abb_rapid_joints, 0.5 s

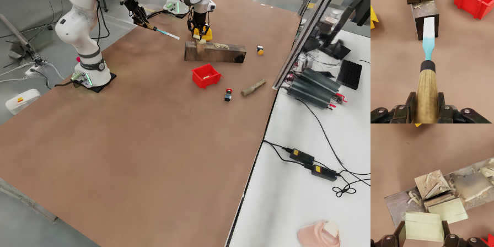R joints 13 27 40 -107 -15 130 -40, 402 -27 173, -4 8 -100, 99 16 -3, 50. L joints -79 35 -21 -89 45 100 -130, 85 -117 197, 57 15 -80, 26 -97 1, 33. Camera 848 -1162 870, -23 56 -80, 89 45 6
T_ROB_R: MoveAbsJ [12.9,26.7,39.9,-107.3,-15.2,129.5,-39.7], vmax, fine, tool0;
T_ROB_R: g_MoveTo 49.6;
T_ROB_L: MoveAbsJ [-79.0,35.0,-21.1,-89.2,45.5,100.2,-129.9], vmax, fine, tool0;
T_ROB_L: g_MoveTo 32.5;

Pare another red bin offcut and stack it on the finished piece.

T_ROB_R: MoveAbsJ [12.1,32.8,41.6,-99.1,-17.8,123.6,-56.9], vmax, fine, tool0;
T_ROB_R: g_MoveTo 10.0;
T_ROB_L: g_MoveTo 0.3;
